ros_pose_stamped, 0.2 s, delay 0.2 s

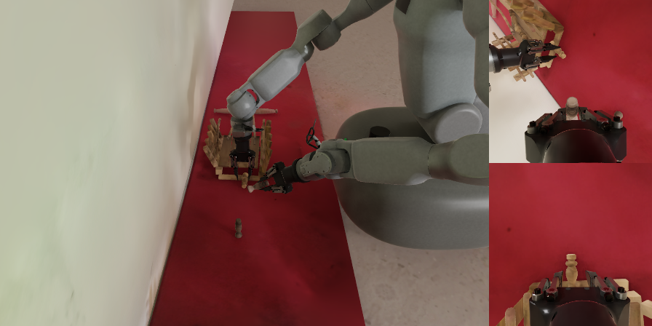R 525 -98 22, -2 9 -100, 100 -7 -3, 39. L 466 113 161, 62 -43 -65, -37 58 -73, 20. Camera 485 1060 920, 2 -81 -58, -100 -3 0
right_pose: {position: {x: 0.5245, y: -0.0981, z: 0.0225}, orientation: {x: -0.731, y: -0.680, z: -0.023, w: 0.042}}
right_gripper: {position: 0.0388}
left_pose: {position: {x: 0.4657, y: 0.1134, z: 0.1609}, orientation: {x: -0.310, y: 0.854, z: -0.341, w: 0.240}}
left_gripper: {position: 0.0199}

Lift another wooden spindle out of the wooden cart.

right_pose: {position: {x: 0.5229, y: -0.0979, z: 0.0150}, orientation: {x: -0.731, y: -0.681, z: -0.020, w: 0.041}}
right_gripper: {position: 0.0390}
left_pose: {position: {x: 0.4658, y: 0.1134, z: 0.1610}, orientation: {x: -0.311, y: 0.854, z: -0.340, w: 0.241}}
left_gripper: {position: 0.0004}
